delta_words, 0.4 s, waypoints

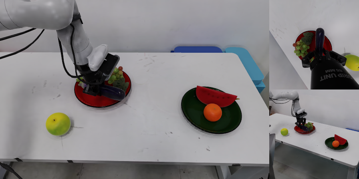R -146 542 482, 8 98 19, -37 20 -91, 33. Camera 611, -1 75 66, 100 2 0

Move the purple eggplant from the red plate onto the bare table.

R right 101 up 12 near 119 cw 1 close 8
